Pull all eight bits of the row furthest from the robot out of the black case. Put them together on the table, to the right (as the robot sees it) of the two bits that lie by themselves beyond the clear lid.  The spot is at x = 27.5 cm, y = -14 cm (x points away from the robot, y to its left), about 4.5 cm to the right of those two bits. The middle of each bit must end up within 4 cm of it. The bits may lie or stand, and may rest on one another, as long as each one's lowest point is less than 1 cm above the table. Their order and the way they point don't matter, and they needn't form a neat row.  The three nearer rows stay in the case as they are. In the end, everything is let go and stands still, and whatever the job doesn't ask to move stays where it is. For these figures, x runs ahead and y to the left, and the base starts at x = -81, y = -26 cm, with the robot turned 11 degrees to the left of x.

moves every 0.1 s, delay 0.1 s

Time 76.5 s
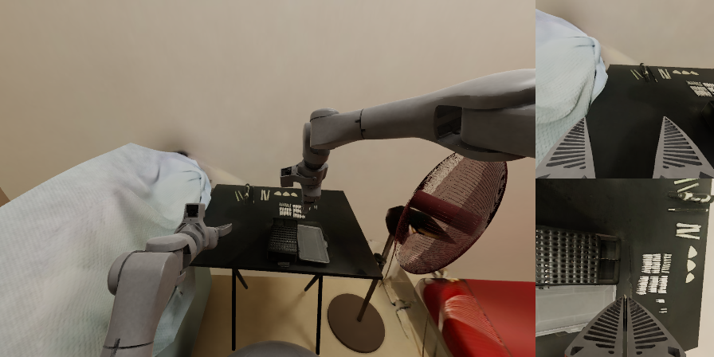C530 R534629411501596528508472596002e582529323 L452629392501553585600499499118e440604244 E500530

R509503512504499500499
R510504511504499500499
R509504511503500500499
R509504511503500500499
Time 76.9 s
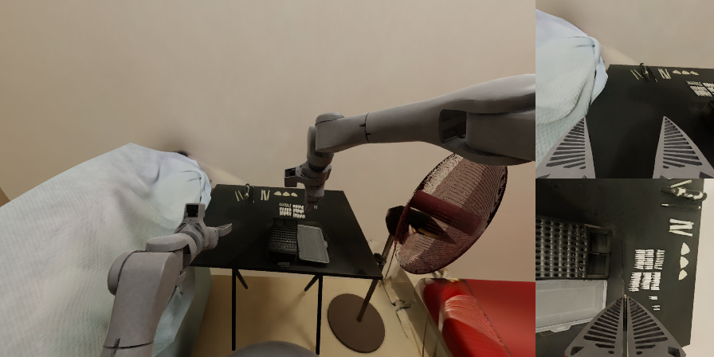C530 R537630415501594533507467594002e584530322 L452629392501553585600499499118e440604244 E500530

R510503512504499500499
R510503512504499500499
R508503509
R508503510502500500499
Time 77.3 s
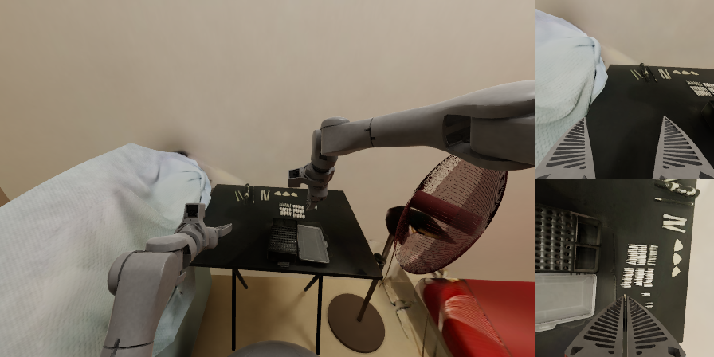C530 R541631420500593537506463593002e586532321 L452629392501553585600499499118e440604244 E500530

R509503512503500500499
R510504512504499500499
R510505511504499500499
R510505511503500500499
